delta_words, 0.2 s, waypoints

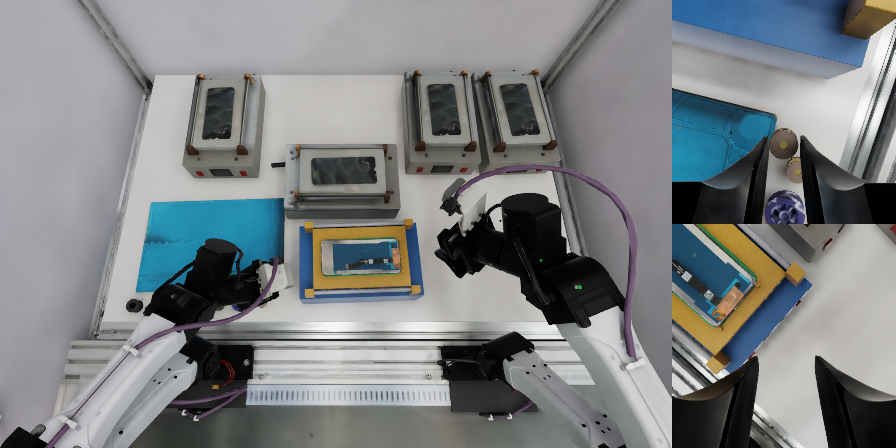R 209 650 194, -49 71 51, 72 0 70, 45. L -141 789 131, 66 72 21, 28 2 -96, 22. Camera 844, 0 94 34, 100 0 0

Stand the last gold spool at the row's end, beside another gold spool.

R right 0 open 1 L right 9 down 3 near 18 cw 13 tipright 1 close 22
